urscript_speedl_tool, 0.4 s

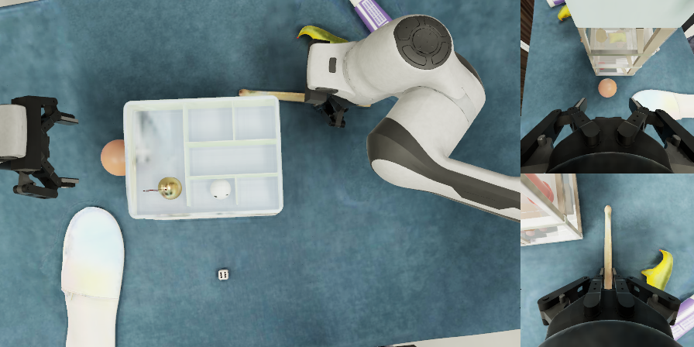R 108 976 222, -26 97 2, 7 0 100, 14. L -291 871 113, 45 89 1, 4 -1 -100, 85. Camera 998, 0 100 9, 100 0 0

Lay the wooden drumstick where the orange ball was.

speedl(in_tool([-0.087, 0.000, -0.103, 0.00, 0.00, 0.00]), a=5) # right
rq_move(255) # right
speedl(in_tool([0.001, 0.000, 0.000, 0.00, 0.00, 0.00]), a=5) # left
rq_move(0) # left
